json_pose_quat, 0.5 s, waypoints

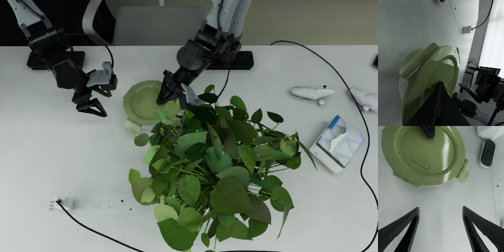R 235 -83 97, 16 49 -85, 98 0 18, 79. L 218 85 82, 44 -69 -58, 26 -52 81, 0. Camera 692 165 834, -46 1 -89, 1 100 1
{"right": {"position": [0.235, -0.083, 0.097], "rotation": [0.116, -0.665, -0.697, -0.243], "gripper": 0.079}, "left": {"position": [0.218, 0.085, 0.082], "rotation": [0.437, 0.860, 0.223, 0.140], "gripper": 0.000}}

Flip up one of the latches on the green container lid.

{"right": {"position": [0.169, -0.063, 0.084], "rotation": [0.210, -0.794, -0.417, -0.389], "gripper": 0.080}, "left": {"position": [0.204, 0.097, 0.059], "rotation": [0.400, 0.878, 0.236, 0.118]}}
